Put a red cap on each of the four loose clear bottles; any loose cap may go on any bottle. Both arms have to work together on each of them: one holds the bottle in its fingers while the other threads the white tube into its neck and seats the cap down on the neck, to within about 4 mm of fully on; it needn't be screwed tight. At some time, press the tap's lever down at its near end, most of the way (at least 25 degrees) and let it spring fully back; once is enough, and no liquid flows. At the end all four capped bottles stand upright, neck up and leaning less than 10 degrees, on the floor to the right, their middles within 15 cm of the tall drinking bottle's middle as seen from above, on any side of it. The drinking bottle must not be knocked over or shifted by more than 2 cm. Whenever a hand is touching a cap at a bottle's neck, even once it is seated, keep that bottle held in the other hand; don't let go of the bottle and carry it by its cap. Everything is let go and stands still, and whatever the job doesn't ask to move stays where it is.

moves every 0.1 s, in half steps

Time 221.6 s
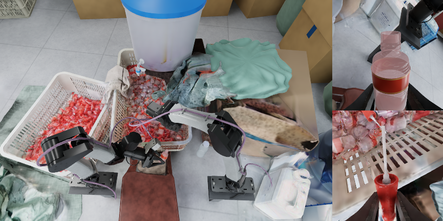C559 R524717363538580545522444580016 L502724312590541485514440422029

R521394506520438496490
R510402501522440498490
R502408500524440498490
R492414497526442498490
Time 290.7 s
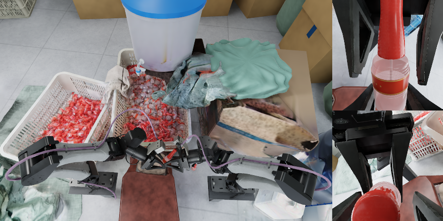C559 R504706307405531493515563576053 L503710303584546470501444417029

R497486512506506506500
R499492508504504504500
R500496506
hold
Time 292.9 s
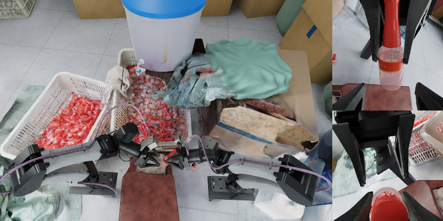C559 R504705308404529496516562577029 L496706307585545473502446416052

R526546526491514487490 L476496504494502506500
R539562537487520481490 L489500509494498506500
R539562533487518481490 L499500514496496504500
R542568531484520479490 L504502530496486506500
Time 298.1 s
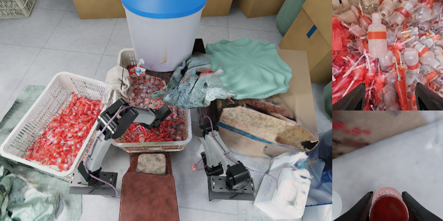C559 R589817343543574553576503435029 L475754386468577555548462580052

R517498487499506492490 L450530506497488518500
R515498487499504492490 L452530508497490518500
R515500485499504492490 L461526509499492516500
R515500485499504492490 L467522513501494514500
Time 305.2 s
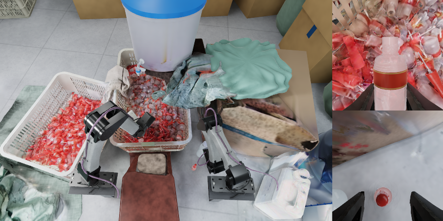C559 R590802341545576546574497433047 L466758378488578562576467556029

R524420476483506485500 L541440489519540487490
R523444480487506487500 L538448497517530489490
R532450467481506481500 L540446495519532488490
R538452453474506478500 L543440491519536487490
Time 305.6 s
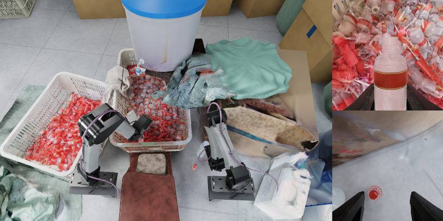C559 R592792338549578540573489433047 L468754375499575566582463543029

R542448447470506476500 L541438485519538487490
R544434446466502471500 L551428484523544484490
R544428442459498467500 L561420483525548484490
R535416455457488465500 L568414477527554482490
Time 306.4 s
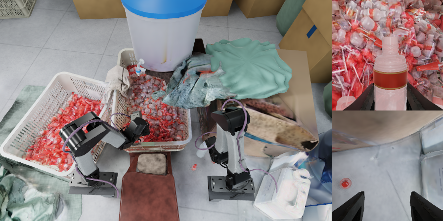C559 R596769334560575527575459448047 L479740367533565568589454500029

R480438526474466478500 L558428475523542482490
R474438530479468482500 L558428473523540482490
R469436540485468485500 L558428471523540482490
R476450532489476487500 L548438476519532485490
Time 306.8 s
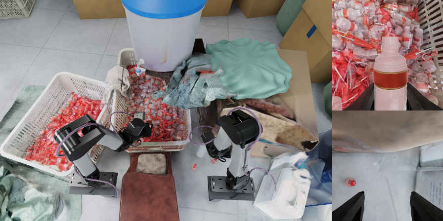C559 R590761341558574533580453463047 L485735364547560565586451483029

R474450528489476487494 L546440474519532485490
R468446529491474487494 L548438468519532485490
R457434541495470490500 L551436462521536482490
R465442539497476492500 L544438469519530483490
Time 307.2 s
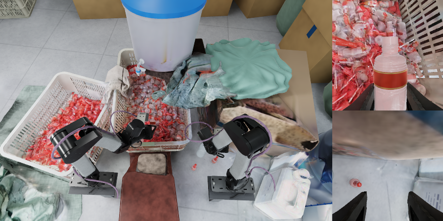C559 R584753345555574538584451475042 L489731360557556561581451470029

R465440535497478492500 L542440467519532483490
R460438529495476492500 L543442463519534483490
R448428534498472494500 L547440454521536482490
R458438529500478496500 L541442461519532483490
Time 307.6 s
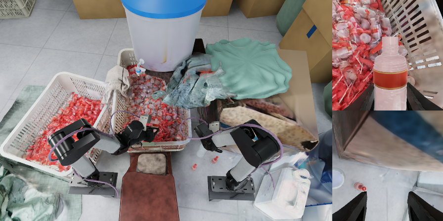C559 R578745350551574545585450485042 L493729355565553555576451457029

R456438523498478494493 L541444457519532483490
R453436518496476494493 L540444453519534483490
R441424521498472496500 L542444445521538482490
R451434520500478500500 L537446453519530483490
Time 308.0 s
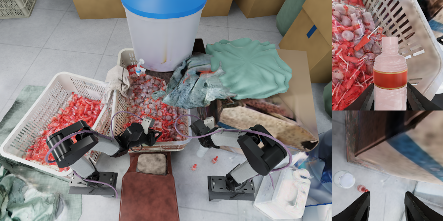C559 R570736353546573550586449496036 L497727349573550547568451446029

R451438514498478498500 L534448451519532483490
R446438506494478496500 L536450447517534483490
R432428507494474498500 L537450439517538483490
R442436508496480500500 L532450449517532483490
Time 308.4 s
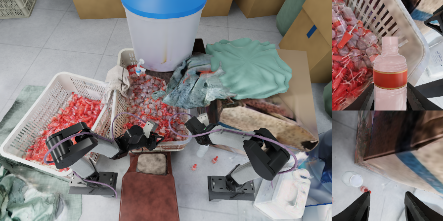C559 R562728354540574554585448508036 L500726342579548538560453435029

R442440504494480498493 L532452445517532483490
R438446497490480495493 L531454439517534483490
R424442498488476495500 L533454431517538483490
R440454499490482497500 L528454444515532483490
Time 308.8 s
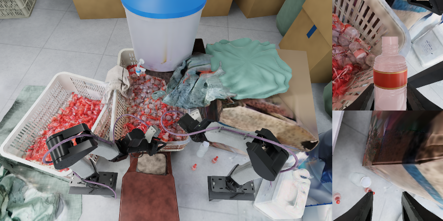C559 R551720355534576556584448519029 L503726334584546528550454426029

R440470497487482493500 L528454444513532481490
R434478497483482491500 L527456438513534481490
R414476501481478489500 L529460428513538483490
R430478503485484493500 L523462440513532483490
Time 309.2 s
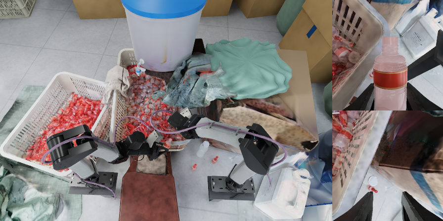C559 R540717355532578554579447530029 L506725327588545517538456419029

R432486505485484493495 L523464440511532485490
R432496505483482491495 L523466434511534485490
R415502511481480491500 L524470424511540485490
R428500508485482493500 L519470438509534485490
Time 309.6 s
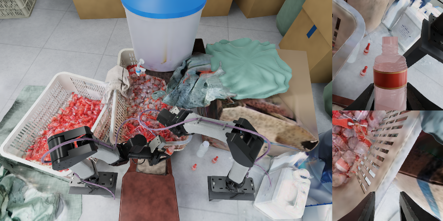C559 R529718357531581550574447541025 L508725319590544505526457413029

R433504513483482493500 L518472446507530487490
R433510517481480493500 L516472451507526487490
R420516526481478493500 L518474444507528487490
R435514519486482495500 L517476455505524490490
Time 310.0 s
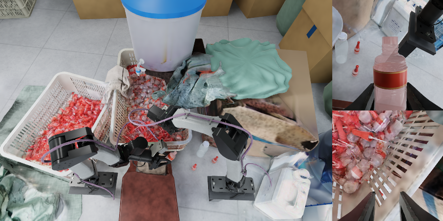C559 R518721361529584546569448551025 L509725312590543497516459410029

R437518519484480495500 L514474469505518490490
R436522523484476495500 L513472481503512488490
R422530534482474497500 L513470485503510488490
R440526527486478497500 L513470487503508488490
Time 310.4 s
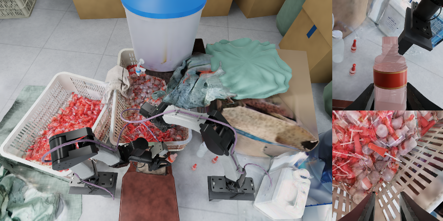C559 R508726366526586543562451561025 L509725311590544494514459410029

R446530528486478497500 L513470487503508488490
R448534532484476497500 L513470489503506488490
R437542543484474499500 L512472495503504488490
R453536536486480499500 L510476499503502490490
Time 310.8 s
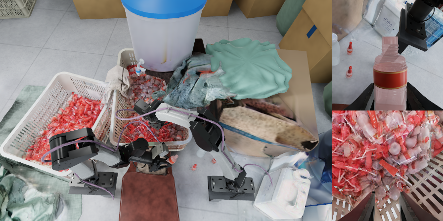C559 R500732371522589540555455570025 L510723309591541491510459409029

R459540535486478499500 L506482502501502492490
R459544537486476501500 L504488502
R449552546486474503500 L500492502
R461544537490478503500
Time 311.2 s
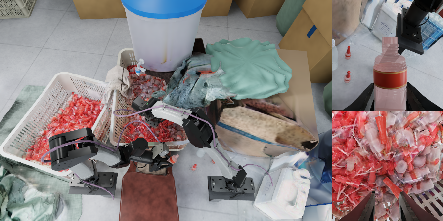C559 R494740376519591536547459578025 L511721309592538490507459409029

R465550539490478503500
R467550537492478505500 L498504502
R461552543494480506500 L498506500
R469550539494482506500 L498506500
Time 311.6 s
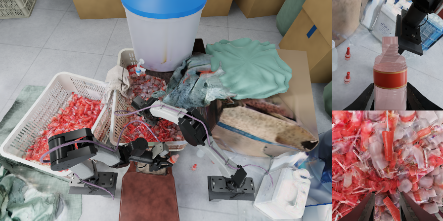C559 R491749381516593534539463584025 L511721309592538490507460409029

R474534530496486504500 L498506500
R480526524498490506500 L498506500
R482520521500492506500 L498506500
R485522519500494506500 L498504500
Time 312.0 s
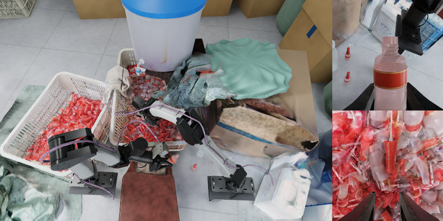C559 R489753384514593533535464586025 L511721309592538490507460409029

R487524519500496504500 L498504500
R487522519 L498504500
R487518519500498506500 L498504500
R487516519500498506500 L498504500
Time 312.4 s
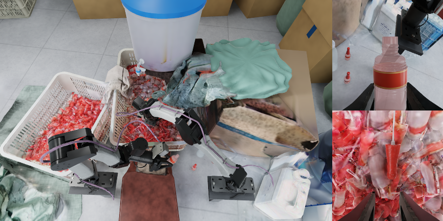C559 R489757385514594532534465587025 L511721309592538490507460409030

R489516519500498506500 L498504500
R489514517 L498504500
R489510513 L498504500
R487504511 L498504500
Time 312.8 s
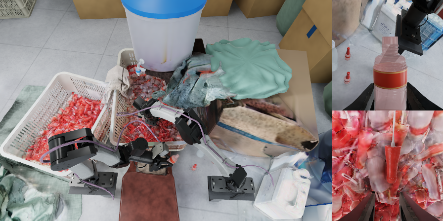C559 R490759386514594532534465587025 L511721309592538490507460409030

R487500511502498506500 L498504500
R487500511 L498504500
R491502509 L500504500
R494502504
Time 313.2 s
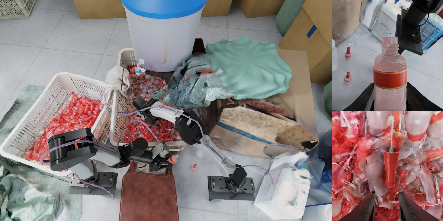C559 R488759387512594533534465587025 L511721309592538490507459409030

hold
hold
hold
R502504504
R502510506504500500500
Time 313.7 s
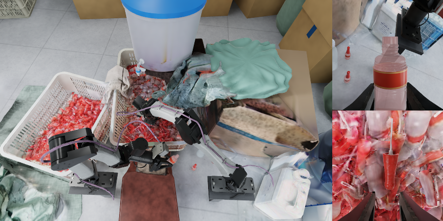C559 R488759387511594533534465587025 L511721309592538490507459409030

R503512508
R505516510506502500500
R509520507506502498500
R514524505506502496500
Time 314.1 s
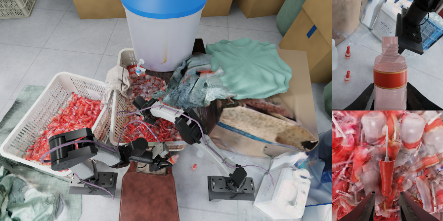C559 R487760389509593536535464586025 L511721309592539490507459409030

R516526505506502496500
R516526505508502495500
R515522507508500495500
R513518507508500495500
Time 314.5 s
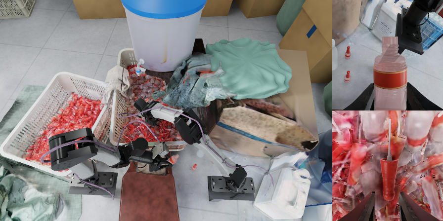C559 R488763389510592537535462586025 L511721309592539490507459409030

R511516509506500496500
R511516509506502496500
R513520507504502496500
R513522507
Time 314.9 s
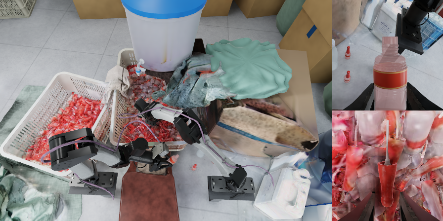C559 R489765390510592538535461585025 L511721309592539490507459409030

R513518507
R511518507
R511518507
R508516505
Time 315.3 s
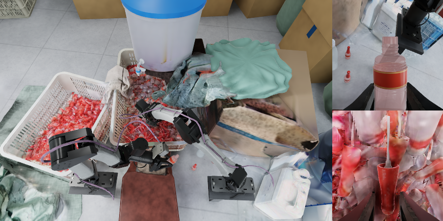C559 R489768391510592538535461585025 L511721309592539490508459409030

R508516505
R508516505502500496500
R510518505
R512516503500500494500
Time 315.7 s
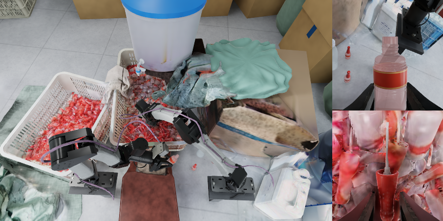C559 R488769392509591539535460585025 L511721309592539490508459409030

R514514501500502494500
R514514499500502494500
R514514499500502494500
R514514499500502494500
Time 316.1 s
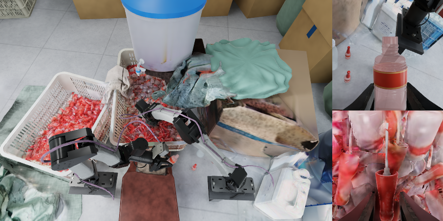C559 R488769392509592539535460585025 L511721309592539490508459409030

R514514499500502494500
R500500500500500500500
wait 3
R502502502500500500495
R502504502500500500495
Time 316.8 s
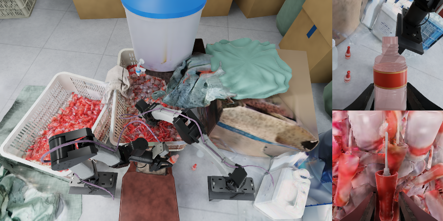C559 R488769392509591540535460585022 L511721309592539490508459409030

R504504504500500500495
R506508502
R506508502498500500495
R506510500
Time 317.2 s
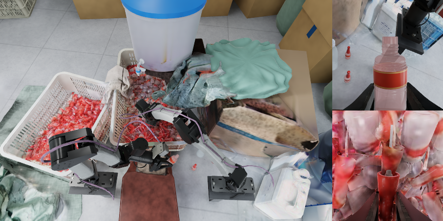C559 R488769393508591541535459584017 L511721309592539490508459409030

R506512496498500498494
R506514496498500498495
R506514496
R508514493496500498506
R508512493
R506512494
R506512496
R506512494
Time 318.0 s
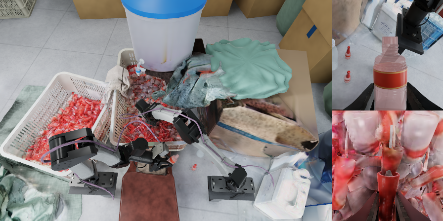C559 R488769393508591541535459584016 L511721309592539490508459409030

R506512494
R508512493
R508510493
R508512493
R507506491
R507500489
R505488484
R502474478
R501442462498498496500
R500410446498496494500
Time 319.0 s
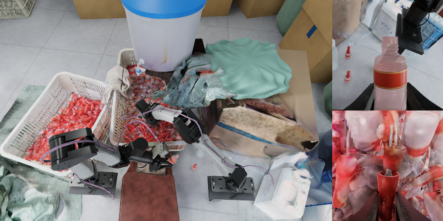C559 R489769392509591540534459585016 L511721309592539490508459409030

R506374423499488488500
R505342413505480484500
R497356436507482489500
R500348446513476489500
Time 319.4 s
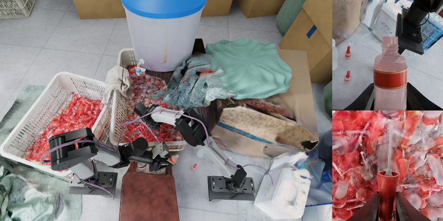C559 R492756380515591539524459588016 L511721309592539490508459409030

R514346445517470487500
R547338436516464477500
R529360460515470485500
R530354468517468487500
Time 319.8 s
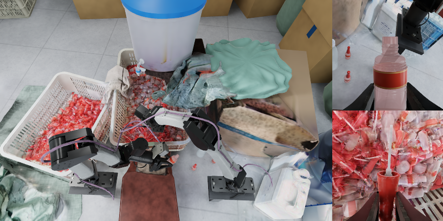C559 R499741372520588544506454589016 L511721309592539490508459409030

R548356476517468483500
R578350470516464473500
R551370482515470483500
R557366486515470485500
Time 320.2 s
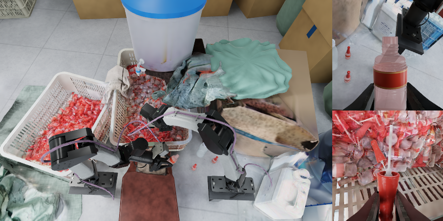C559 R509727369523583551488451586016 L511721309592539490508459409030

R571368483513470481500
R592358467512468477500
R564378477513474487500
R566376473513474487500
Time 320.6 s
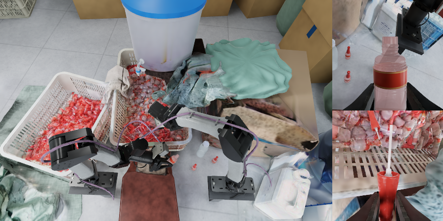C559 R520712365524579557472449582016 L511721309592539490508459409030

R567382453513470487500
R581376428513464485500
R570382416515462491500
R552398414516460495500
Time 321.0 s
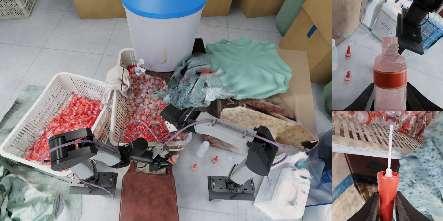C559 R531698357519575564457448574016 L511721309592539490508459409030

R540424415514460495500
R529450438510472495500
R525460436512470495500
R523464428516466497500
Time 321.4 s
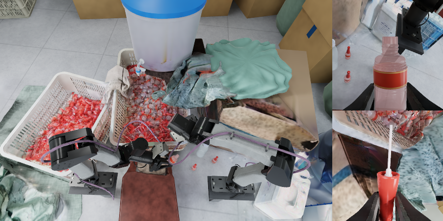C559 R534693346511572569444448564016 L511721309592539490508459409030

R523468428514466497500
R522472426518462499500
R521480428522460496500
R518486444518470497500
